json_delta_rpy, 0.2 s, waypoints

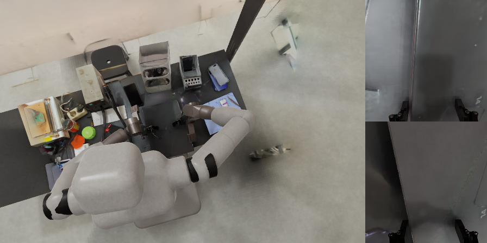R 279 -230 37, -1 27 -96, 6 96 27, 70. L 280 -49 41, 3 -27 -96, 13 -95 27, 70. Camera 1 -172 1449, 20 -5 -98, -25 -97 0

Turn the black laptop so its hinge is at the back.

{"right": {"position": {"x": 1.1, "y": 28.9, "z": 10.8}, "rotation": {"roll": 3.8, "pitch": 0.1, "yaw": 0.4}}, "left": {"position": {"x": -2.6, "y": -26.2, "z": 15.1}, "rotation": {"roll": -3.8, "pitch": -0.1, "yaw": -0.8}}}
